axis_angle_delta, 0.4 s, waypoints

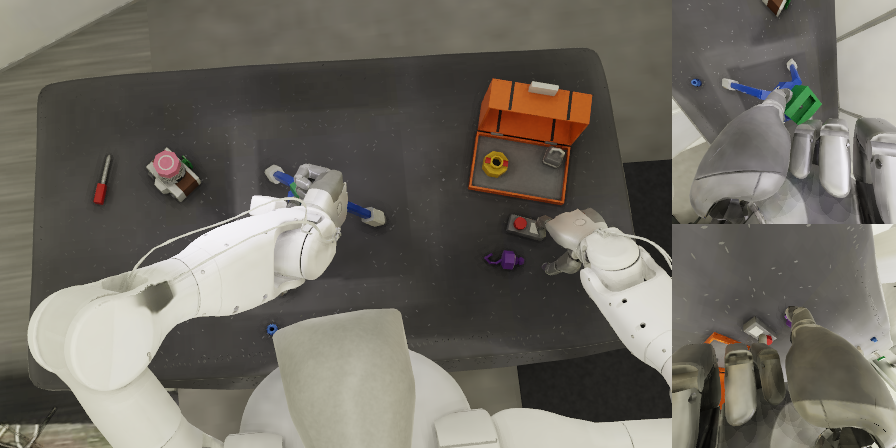R 352 -404 62, -11 6 -99, -99 11 11, 52, tips -53 -67 198, -50 -127 197, -23 -77 97, -4 -81 91, 15 -88 82. L 455 40 256, 57 38 -73, 51 -86 -4, 36, tips -46 75 198, -45 122 198, -21 75 100, -1 76 94, 18 83 84. Camera 75 26 1538, 24 -2 -97, -10 -100 0

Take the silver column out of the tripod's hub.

right position: 0.0 0.0 0.0; gripper: 5.3; thumb: 0.0 0.0 0.0; index: 0.0 0.0 0.0
left position: 0.2 0.0 14.9; rotation: -0.43 -0.66 0.62 0.2; gripper: 2.3; thumb: 0.0 -0.1 0.0; index: 0.0 0.0 0.0
